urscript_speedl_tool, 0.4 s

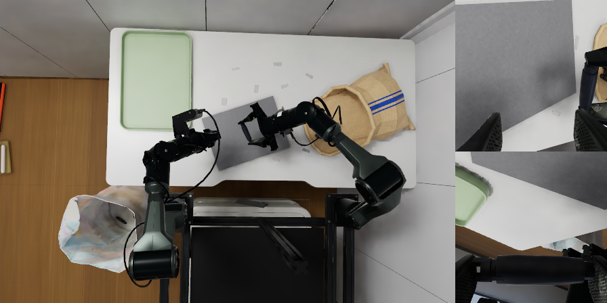R 122 960 100, -70 70 -16, 46 27 -85, 71. L 1 917 82, 57 76 30, 75 -64 17, 43. Camera 1116, 6 100 4, 100 -6 0

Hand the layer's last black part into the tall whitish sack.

speedl(in_tool([-0.037, -0.023, 0.036, -0.02, -0.03, -0.03]), a=5) # right
rq_move(179) # right
speedl(in_tool([-0.017, 0.038, 0.060, -0.02, -0.01, -0.01]), a=5) # left
rq_move(143) # left
